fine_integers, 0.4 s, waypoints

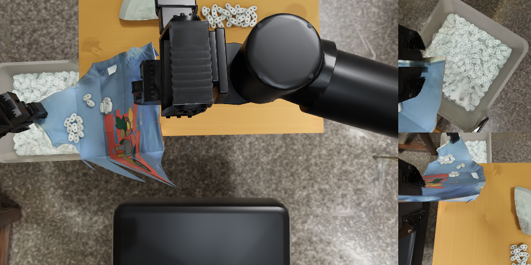R 395 72 279, 1 26 -97, 4 -97 -26, 9. L 378 391 45, 2 1 -100, 56 -83 0, 9. Camera 307 -5 907, 4 1 -100, -1 -100 -1
39491,7249,27859,-28807,-566,-176,893,37774,39120,4498,-29961,-9170,-328,899

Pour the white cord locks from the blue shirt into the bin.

39384,9638,30189,-28795,-608,-219,0,37980,39010,3299,-30252,-9163,703,0
